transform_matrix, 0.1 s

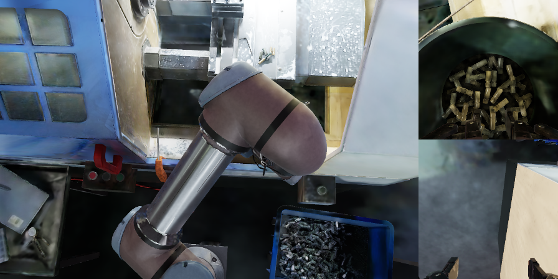R 376 -438 735, 48 0 -88, -2 100 -1, 87. L 473 195 67, 0 0 -100, -97 23 0, 34. Camera 146 307 1351, 22 6 -97, 7 -100 -5
right matrix: -0.877 -0.020 0.481 0.376 -0.022 1.000 0.002 -0.438 -0.481 -0.008 -0.877 0.735; gripper: 0.087
left matrix: -0.233 -0.972 -0.002 0.473 -0.972 0.233 0.003 0.195 -0.002 0.002 -1.000 0.067; gripper: 0.034

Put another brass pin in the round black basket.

left matrix: -0.233 -0.972 -0.001 0.473 -0.972 0.233 0.002 0.195 -0.002 0.001 -1.000 0.073; gripper: 0.041
